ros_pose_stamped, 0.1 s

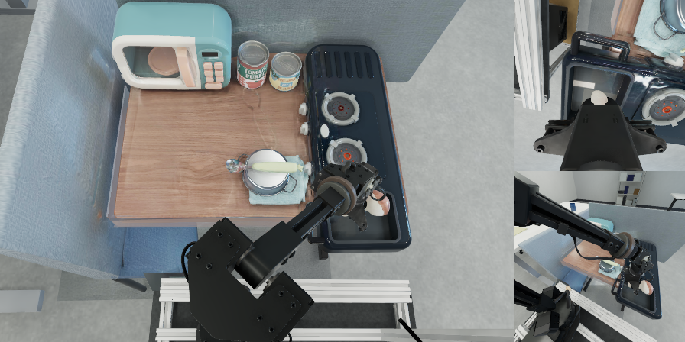R 193 -209 94, 4 -24 -97, 98 22 -1, 12. Camera -3 -3 732, 38 -5 -92, -1 -100 5
pose: {position: {x: 0.1932, y: -0.2091, z: 0.0943}, orientation: {x: 0.621, y: 0.775, z: -0.081, w: 0.091}}
gripper: {position: 0.0118}

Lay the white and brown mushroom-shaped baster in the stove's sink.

pose: {position: {x: 0.1856, y: -0.2131, z: 0.0736}, orientation: {x: 0.625, y: 0.771, z: -0.080, w: 0.091}}
gripper: {position: 0.0084}
